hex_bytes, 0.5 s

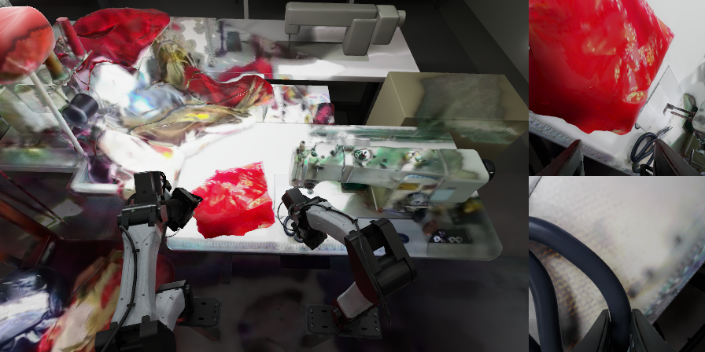R 168 894 368, 22 97 14, 60 -2 -80, 14. L -189 731 395, 36 76 55, 54 -65 54, 45. Camera 917, 1 83 56, 100 -2 0

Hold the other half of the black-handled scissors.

8018038038117ED7F1FFF80080080080080080089F
